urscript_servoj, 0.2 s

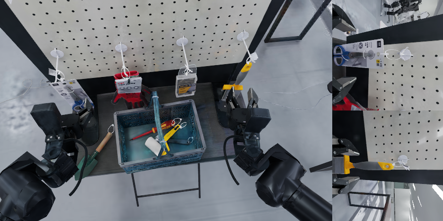R joints -5 -45 37 -104 -43 -8 -48, 536 -299 287, 97 -22 -9, -22 -98 0, 48. L joints -12 41 -30 -114 54 24 45, 560 220 303, 95 5 -32, 5 -100 0, 94. Camera 213 -21 920, 42 -6 -91, -13 -99 0
servoj([-0.0950, -0.7889, 0.6492, -1.8164, -0.7531, -0.1420, -0.8339]) # right
rq_move(140) # right
servoj([-0.2177, 0.7201, -0.5181, -1.9903, 0.9484, 0.4253, 0.7902]) # left
rq_move(29) # left

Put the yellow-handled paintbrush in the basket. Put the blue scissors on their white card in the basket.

servoj([-0.1183, -0.7697, 0.6467, -1.7803, -0.7577, -0.1340, -0.8113]) # right
rq_move(137) # right
servoj([-0.2445, 0.7015, -0.5271, -1.9494, 0.9393, 0.4242, 0.7692]) # left
rq_move(26) # left
